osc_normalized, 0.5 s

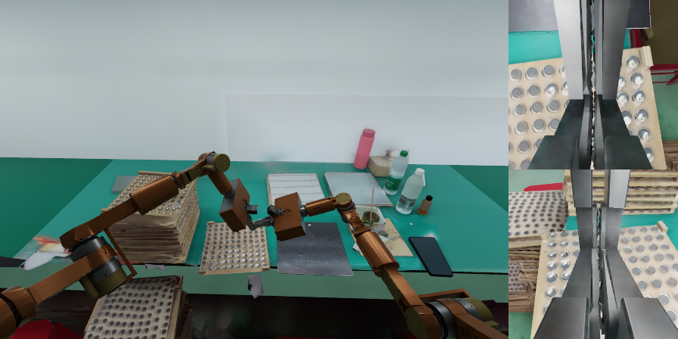R 742 -11 153, 6 90 -42, 100 -7 0, 0. L 744 10 140, -3 -46 -89, -100 6 0, 0. Base. Camera 158 0 742, 84 0 -54, 1 -100 0

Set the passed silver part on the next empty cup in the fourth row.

[-0.006, -0.014, 0.008, 0.000, 0.000, 0.000, 1.00, -0.004, -0.003, -0.001, 0.000, 0.000, 0.000, 1.00, 0.000, 0.000, 0.000]
